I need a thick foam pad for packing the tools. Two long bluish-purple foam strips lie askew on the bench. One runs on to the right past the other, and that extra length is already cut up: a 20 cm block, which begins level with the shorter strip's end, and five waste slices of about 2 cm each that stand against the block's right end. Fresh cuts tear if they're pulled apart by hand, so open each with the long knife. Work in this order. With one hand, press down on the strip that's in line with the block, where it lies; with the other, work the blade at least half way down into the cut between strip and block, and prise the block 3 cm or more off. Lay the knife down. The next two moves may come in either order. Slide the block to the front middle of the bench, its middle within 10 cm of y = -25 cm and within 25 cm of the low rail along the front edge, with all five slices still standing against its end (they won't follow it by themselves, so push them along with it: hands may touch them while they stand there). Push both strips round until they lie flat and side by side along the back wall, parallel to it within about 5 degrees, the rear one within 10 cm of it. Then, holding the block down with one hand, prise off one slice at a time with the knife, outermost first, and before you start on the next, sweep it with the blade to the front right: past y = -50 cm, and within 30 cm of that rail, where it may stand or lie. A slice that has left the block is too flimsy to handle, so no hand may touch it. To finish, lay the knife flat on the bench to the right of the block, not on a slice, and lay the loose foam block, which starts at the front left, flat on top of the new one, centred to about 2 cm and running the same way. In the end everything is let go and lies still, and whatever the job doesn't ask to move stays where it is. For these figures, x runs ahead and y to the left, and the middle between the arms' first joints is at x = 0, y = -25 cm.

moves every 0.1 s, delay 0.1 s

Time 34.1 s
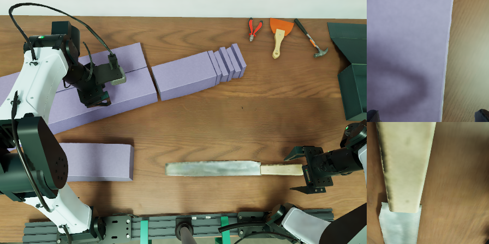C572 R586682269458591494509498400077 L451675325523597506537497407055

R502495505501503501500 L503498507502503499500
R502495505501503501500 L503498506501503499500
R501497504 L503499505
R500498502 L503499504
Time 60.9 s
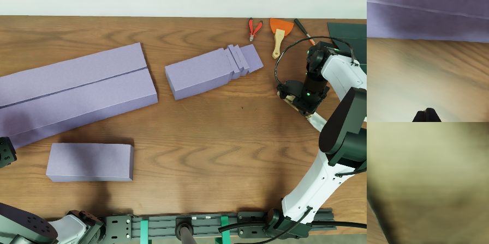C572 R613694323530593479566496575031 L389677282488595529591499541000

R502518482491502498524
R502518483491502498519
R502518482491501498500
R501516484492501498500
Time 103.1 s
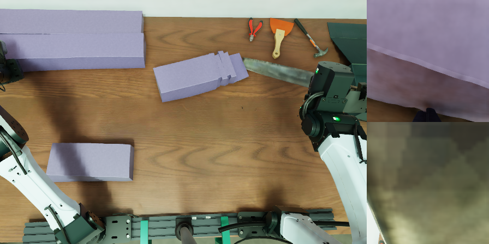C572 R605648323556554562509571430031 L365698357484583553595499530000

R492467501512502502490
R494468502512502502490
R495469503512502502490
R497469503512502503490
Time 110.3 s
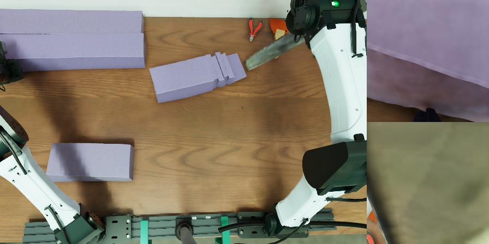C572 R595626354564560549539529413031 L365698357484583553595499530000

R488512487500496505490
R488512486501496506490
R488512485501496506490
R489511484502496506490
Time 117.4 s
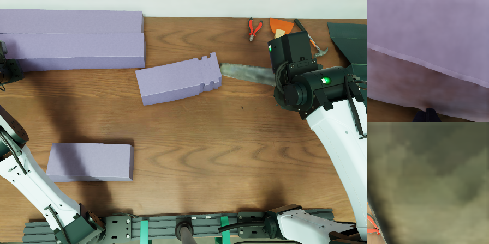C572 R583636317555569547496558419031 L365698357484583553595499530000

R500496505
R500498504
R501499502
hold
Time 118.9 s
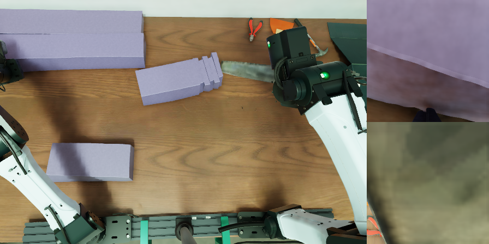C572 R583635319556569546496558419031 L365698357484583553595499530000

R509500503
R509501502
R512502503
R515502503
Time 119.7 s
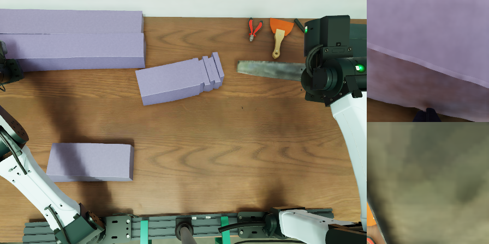C572 R598629319558570542496554416031 L365698357484583553595499530000

R529472495479475493490
R523480496478473493490
R511492500484478496490
R502499503490484499490
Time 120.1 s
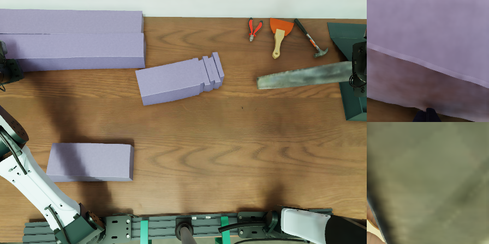C572 R610617316557572539514538409031 L365698357484583553595499530000

R496504504494489501490
R496504503497493502490
R497503502498495502490
R498503502499496502490
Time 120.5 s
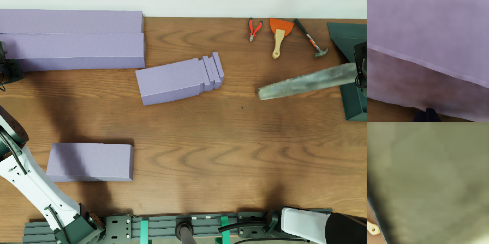C572 R610617317555573540523532408031 L365698357484583553595499530000

R498502501500497502490
hold
hold
hold
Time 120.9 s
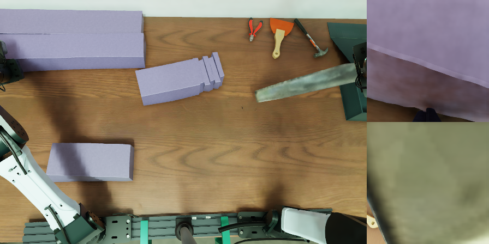C572 R610617317553575540525532409031 L365698357484583553595499530000

hold
hold
hold
hold
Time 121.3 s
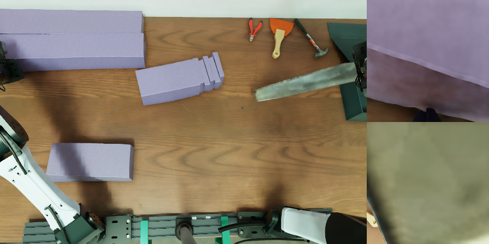C572 R610617317552575541525532409031 L365698357484583553595499530000

hold
R506496497495494497490
R511491496490488495490
R513488497487482492490
R510485501486478491490
R506491506484476491490
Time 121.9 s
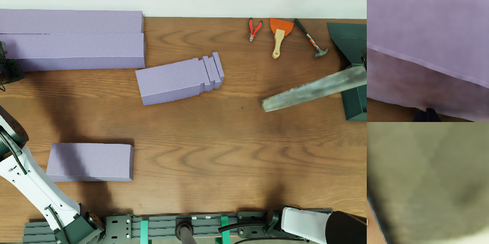C572 R614615315552575540535524409031 L365698357484583553595499530000

R504497508482475492490
R502502510482474492490
R501504511482474492490
R499504513483474492490
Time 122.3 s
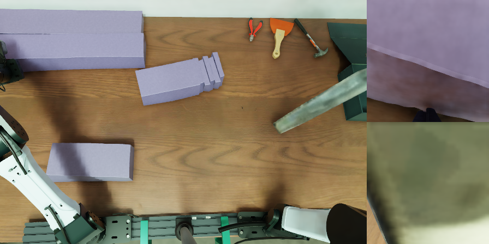C572 R616613316549577539556506417031 L365698357484583553595499530000

R499505514483474492490
R498508515483474493490
R497511515483474493490
R495513516484474493490 L507492489498507501500
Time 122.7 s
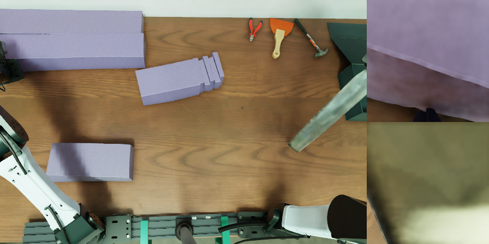C572 R616615319546580538574489434031 L365698357484583553595499530000

R494514516484475493490 L513485477497515502500
R495510513488481495490 L514484480498514502500
R493513515488481495490 L516469481500518504500
R492515517487479495490 L519465478501521504500
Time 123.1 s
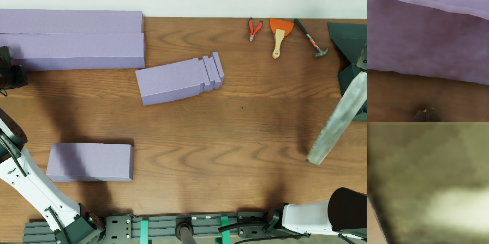C572 R616619322543583536585476452031 L370700352491587549598499520000

R492512515490483497490 L515467483502517504500
R490516518489482497490 L518466485503518505500
R488517519488480496490 L525470482501520505500
R489515517490483497490 L522475484501517504500
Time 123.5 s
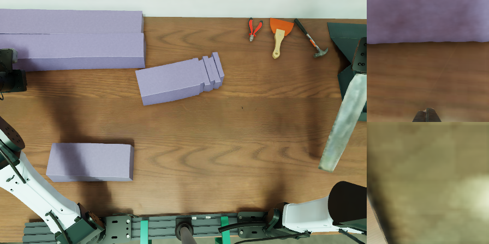C572 R615623324541585533590469469031 L376695346499588548600500503000

R489518517489482497490 L526475488502519504514
R488520517488481496490 L533476487501521504507
R488519516489482497490 L531478489501518503500
R488524515488482497490 L534478492502519504508
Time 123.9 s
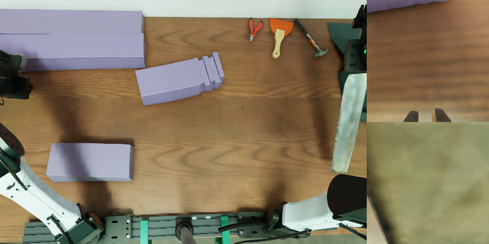C572 R613627328539587531592463486031 L384692340506589545599500487007

R488527514487481497490 L539479492502521504511
R487528512487482497490 L537482491501519503506
R487533512485482498490 L538483493502519503512
R487535512484482498490 L540484492502519503512
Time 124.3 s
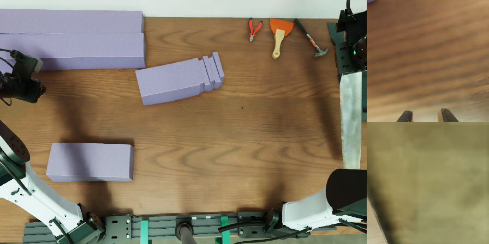C572 R611632331538588529591459504031 L395690337512590541595502469018

R487533511485483498490 L539486492501518503506
R487535509484482498490 L541486494501519503513
R487537508484482498490 L542487494501519502513
R488536508484483498490 L540489494501518502506
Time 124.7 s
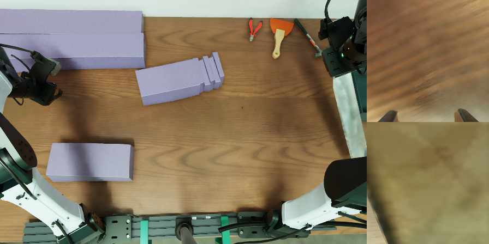C572 R609639333536590524588459522031 L408689335518592536588502453036

R488539506483483499490 L541490495501518502512
R489541504483483499490 L542491495501518502512
R490540502483484499490 L540492495501517502506
R490542501482484499490 L540493497500518502512
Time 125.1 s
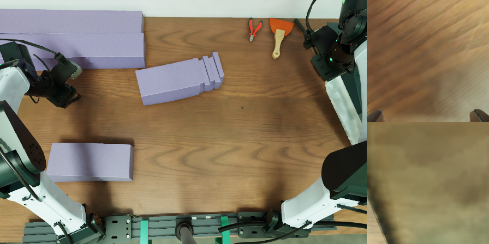C572 R607648334535592517583461540031 L422689334523593530578501437050

R491545499481484499490 L541494497500518503512
R493543498482485499490 L537494498501517503506
R496546493481486499490 L537496499500517503500
R499548490480486499490 L538498498499518503500
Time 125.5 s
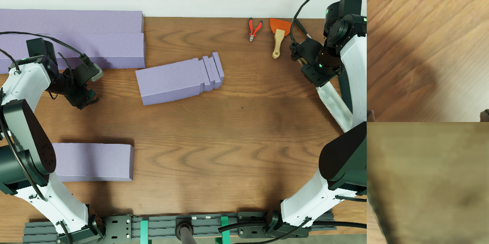C572 R606659334533594507577468555031 L436690334527593523565500424061

R500546488480488499490 L533499500500516503500
R505546484480490500490 L531500504500516503500
R510545480480492500490 L529502506500516502500
R513546477479493500490 L529504509500516502500
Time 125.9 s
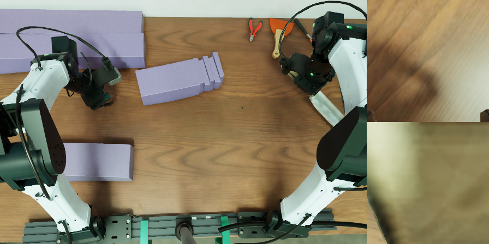C572 R606671331532595495571479567031 L448691333529594516551499414061

R512535481483495499490 L521504507500512502500
R514533478484497500490 L519504507500512502500
R516532475484499500490 L521504509500513502500
R519537469482500501490 L524506511499515502500
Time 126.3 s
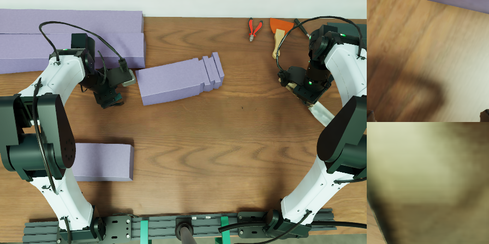C572 R609681326531594484569489571031 L457693334530595510538497408061

R515533473484500501490 L520505508500512502500
R508532482488498500490 L510502506501508501500
R502531491492497500490 L501498504501504501500
R500531492493497500490 L498497505
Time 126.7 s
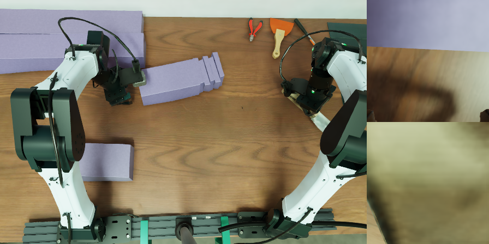C572 R614689321529592475571496571031 L463695335530595505528497404061

R499530489492498500490 L498498505
R499524489492498500490 L498499504
R499520490493499500490 L498499503
R499516491493499500490 L498500502
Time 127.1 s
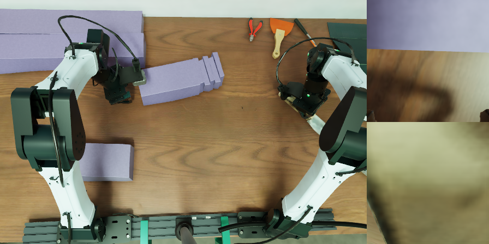C572 R614695321529592475570497571031 L463694336529595506526498404061

R499513490493499500490
R499512491493498499524
R499511491494499499524
R499511491494499500520
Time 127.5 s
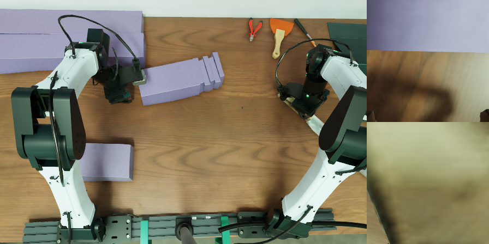C572 R614696321530592474570497571044 L463694337529595506526498403061

R497512491494499501500
R497511493495499501500
R497509495496499501500
R498504497
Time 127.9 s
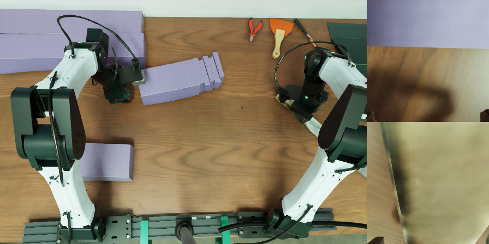C572 R614698319531591471570499571054 L463694337529595506526498403061

R499494499
R499487499
R500483501
R501481506
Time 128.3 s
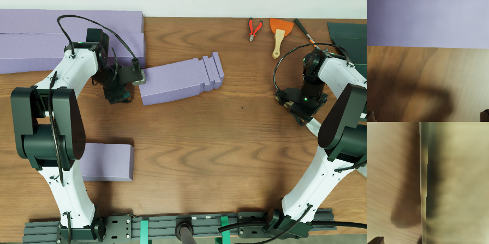C572 R614698317529590467570503572054 L463694337529595506526498403061

R502479509504500499500
R502478510505500499500
R502477511505500499500
R502475511506500499500
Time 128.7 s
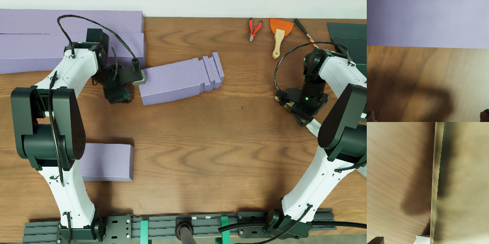C572 R614696316529589465570505572054 L463694337529595506526498403061

R502475511506500498500
R502478511507500498500
R503479512507500498500
R503479512507500498500
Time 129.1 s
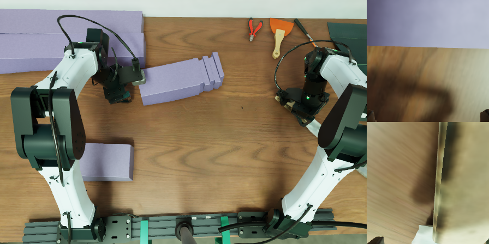C572 R614695315529589464570506571054 L463694337529595506526498403061

R503479512507500498500
R503480511507500498500
R503480511507500498500
R502483510506500499500
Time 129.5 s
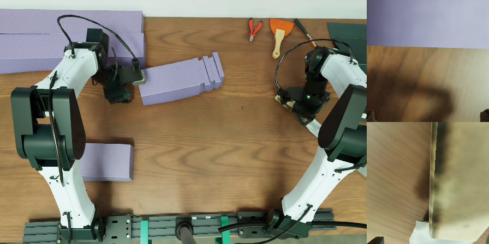C572 R614694316529589466570505572054 L463694337529595506526498403061

R501488506504500499500
R500496502
hold
hold
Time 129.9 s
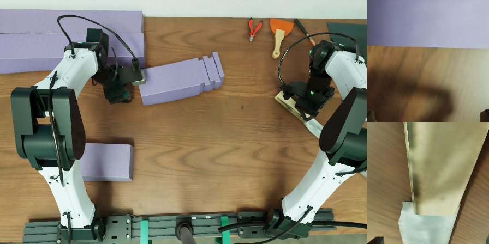C572 R614690319530590470570500572054 L463694337529595506526498403061

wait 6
R493495503504504505500
R486489507509507510500
R478486516513511514495
R472484524517513516495
R468488531518515517488
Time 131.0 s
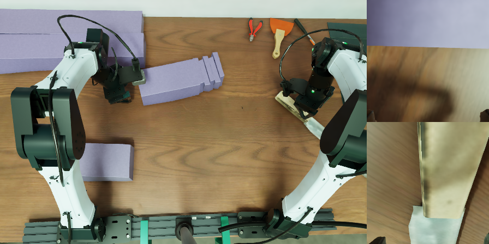C572 R611687321523594474572501569051 L463694337529595506526498403061

R463492534517516518490
R472495526513512514495
R468497528512511514490
R465499532512511515490
